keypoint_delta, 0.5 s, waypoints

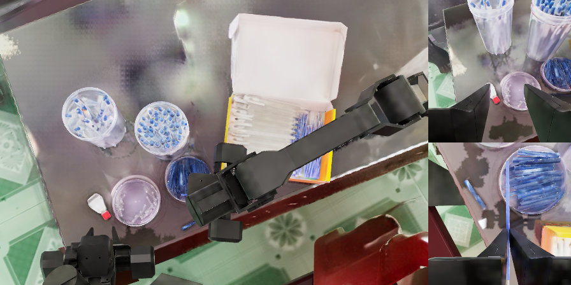R 8 1041 46, -26 96 -7, 7 9 99, 0. L -203 933 -26, -10 68 73, 99 9 5, 34. Camera 1130, 0 99 15, 100 0 0

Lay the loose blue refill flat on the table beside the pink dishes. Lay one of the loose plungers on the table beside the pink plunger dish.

R442528481489493482473490471 L472462490450465529449476490
